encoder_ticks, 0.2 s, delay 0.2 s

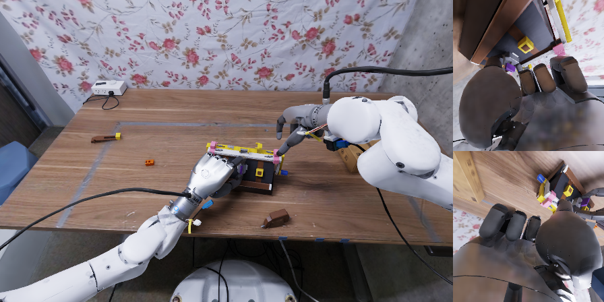R joints -38 -57 -39 -143 -43 -52 53, 480 -121 173, 2 17 -98, -99 17 1, 52, tips -46 -130 238, -45 -194 239, -13 -138 139, 5 -143 129, 24 -149 124. L joints 54 42 53 -96 70 14 48, 460 -12 93, 66 -51 -55, 58 -12 81, 28, tips -56 149 224, -55 186 225, -25 148 130, -6 153 123, 13 163 111. Camera 39 18 617, 69 2 -73, 1 -100 -1
1614,1395,1609,417,1558,1454,2654,52,-46,-130,238,-45,-194,239,-13,-138,139,5,-143,129,24,-149,124,2663,2524,2650,953,2846,2203,2597,28,-56,149,224,-55,186,225,-25,148,130,-6,153,123,13,163,111

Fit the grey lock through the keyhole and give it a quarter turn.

1614,1395,1609,417,1558,1454,2654,54,-46,-130,238,-44,-193,238,-13,-139,139,5,-144,129,24,-149,124,2666,2522,2649,951,2846,2207,2596,41,-56,149,224,-55,186,225,-25,148,130,-6,153,123,13,163,111
